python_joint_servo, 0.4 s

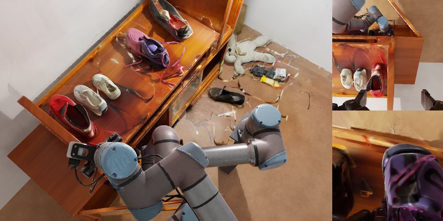R joints 131 7 67 -190 -109 26, 509 263 122, 52 3 -85, -18 98 -8, 16. L joints 72 -127 111 -102 -82 -15, 367 311 1001, 49 -1 -87, 0 100 -1, 88. Camera 45 376 1871, 25 -33 -91, -79 -61 0
right.servo_j([2.293, 0.130, 1.177, -3.318, -1.897, 0.455])
right.gripper.move(0.016)
left.servo_j([1.262, -2.222, 1.943, -1.778, -1.432, -0.262])
left.gripper.move(0.088)

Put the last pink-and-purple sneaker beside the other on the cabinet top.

right.servo_j([2.299, 0.109, 1.211, -3.318, -1.902, 0.478])
right.gripper.move(0.000)
